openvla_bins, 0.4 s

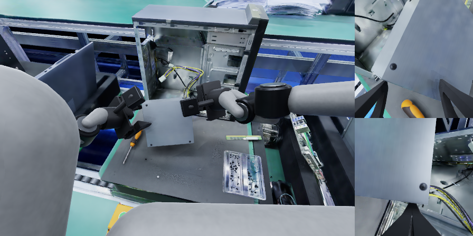R 54 -49 551, -53 0 85, -21 -97 -13, 0. L -105 -6 540, 62 -6 78, 46 83 -31, 61. Base. Camera 507, 0 -71 -70

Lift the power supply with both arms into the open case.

124 117 128 156 128 113 0 122 116 139 164 137 138 170 128 128 128
